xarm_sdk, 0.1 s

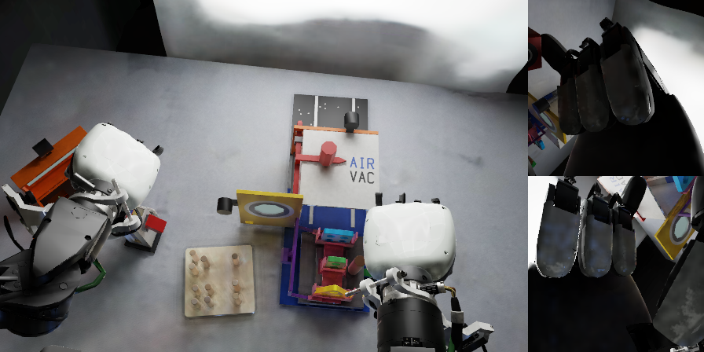R 328 -106 158, 14 38 -91, -99 6 -13, 42, tips 46 105 69, 49 37 75, 28 75 5, 41 72 -10, 52 72 -28. L 337 268 151, 1 -9 -100, 100 -5 1, 28, tips 36 -97 73, 37 -43 75, 22 -73 10, 36 -72 -4, 50 -71 -18. Camera 163 20 731, 40 9 -91, 21 -98 0
right.set_servo_cartesian([328.0, -105.8, 157.7, -172.0, 22.8, -90.1])
right.set_gripper_position(382)
right.move_thumb(46.0, 104.7, 69.0)
right.move_index(49.3, 36.7, 74.5)
right.move_middle(28.0, 74.7, 4.9)
right.move_ring(41.3, 72.3, -9.6)
right.move_little(52.3, 71.8, -27.6)
left.set_servo_cartesian([336.9, 267.6, 151.4, 179.4, 5.2, 87.2])
left.set_gripper_position(253)
left.move_thumb(35.5, -97.4, 72.8)
left.move_index(36.8, -43.0, 75.2)
left.move_middle(21.5, -72.9, 10.3)
left.move_ring(35.7, -72.0, -3.5)
left.move_little(50.5, -70.6, -17.6)

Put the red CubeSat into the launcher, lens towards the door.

right.set_servo_cartesian([328.1, -105.8, 157.6, -172.0, 22.8, -90.1])
right.set_gripper_position(431)
right.move_thumb(46.0, 104.5, 69.0)
right.move_index(49.3, 36.9, 74.5)
left.set_servo_cartesian([336.4, 263.6, 134.8, 180.6, 4.4, 86.3])
left.set_gripper_position(0)
left.move_thumb(35.5, -97.5, 72.9)
